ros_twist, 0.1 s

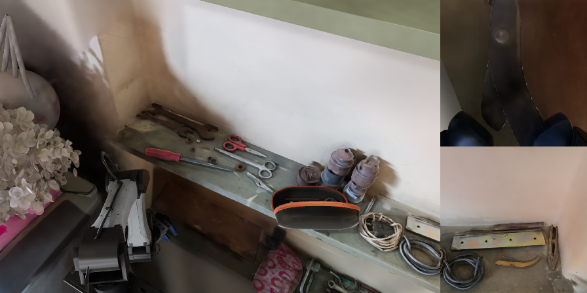R 276 -352 761, 84 2 -54, 1 -100 -2, 98. L 318 489 58, 70 25 -67, 71 -31 63, 68. Camera -118 8 1149, 60 32 -74, 48 -88 1

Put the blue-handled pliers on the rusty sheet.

right_twist: {linear: {x: 0.000, y: 0.000, z: 0.000}, angular: {x: 0.00, y: 0.00, z: 0.00}}
right_gripper: {position: 0.098}
left_twist: {linear: {x: 0.009, y: 0.016, z: -0.012}, angular: {x: -0.05, y: 0.02, z: 0.09}}
left_gripper: {position: 0.028}
